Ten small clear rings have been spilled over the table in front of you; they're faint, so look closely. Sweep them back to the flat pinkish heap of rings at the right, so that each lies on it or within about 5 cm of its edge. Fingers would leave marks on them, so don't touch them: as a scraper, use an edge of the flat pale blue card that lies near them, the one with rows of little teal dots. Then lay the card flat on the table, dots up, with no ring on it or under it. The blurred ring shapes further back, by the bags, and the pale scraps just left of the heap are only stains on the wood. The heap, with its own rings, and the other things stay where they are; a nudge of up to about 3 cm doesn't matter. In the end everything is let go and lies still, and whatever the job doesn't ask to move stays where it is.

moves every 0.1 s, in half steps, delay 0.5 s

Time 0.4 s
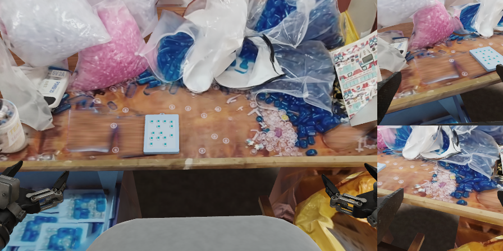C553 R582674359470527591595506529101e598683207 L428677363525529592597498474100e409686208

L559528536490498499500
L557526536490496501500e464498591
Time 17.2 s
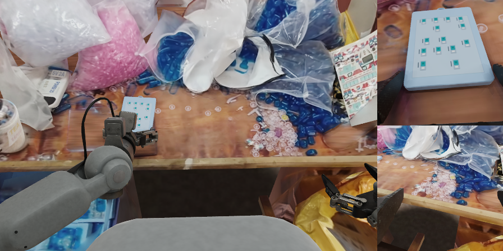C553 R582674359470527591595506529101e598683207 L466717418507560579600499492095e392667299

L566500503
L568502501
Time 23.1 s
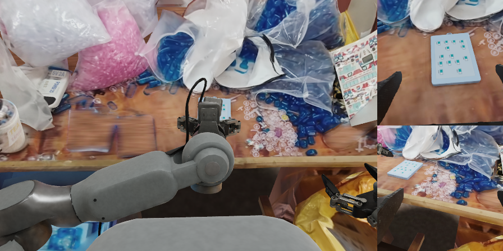C553 R582674359470527591595506529101e598683207 L515693409508561579600499491100e425665324

hold
hold
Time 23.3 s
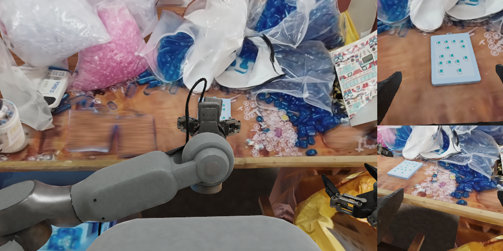C553 R582674359470527591595506529101e598683207 L515693409508561579600499491100e425665324

hold
hold
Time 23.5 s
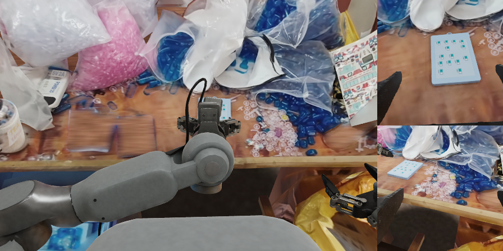C553 R582674359470527591595506529101e598683207 L515693409508561579600499491100e425665324

hold
hold
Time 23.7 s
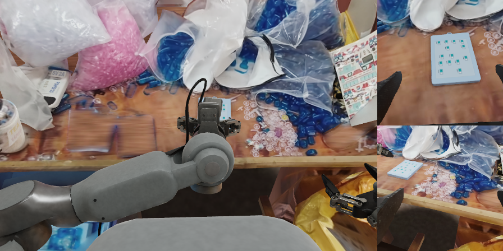C553 R582674359470527591595506529101e598683207 L515693409508561579600499491100e425665324

done
